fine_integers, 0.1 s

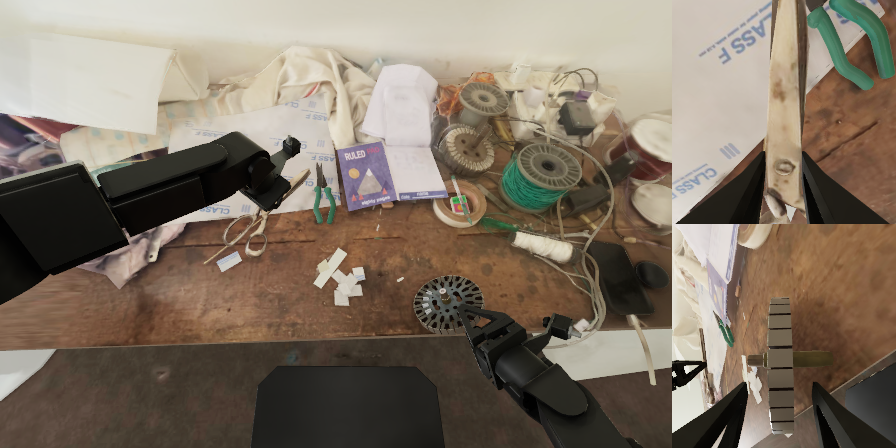R 328 -193 76, 75 32 -58, -44 -41 -80, 49. L 572 169 79, 19 -4 -98, -62 -78 -8, 27. Base. Camera 218 27 600, 49 1 -87, 1 -100 -1
32849,-19266,7581,-20344,10589,-7557,4854,57172,16911,7905,-29309,10303,-2987,2733,0,0,0

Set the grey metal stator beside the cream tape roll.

33051,-19213,7409,-20361,10582,-7550,5036,59342,18612,8050,-29105,10291,-3089,2195,0,0,0
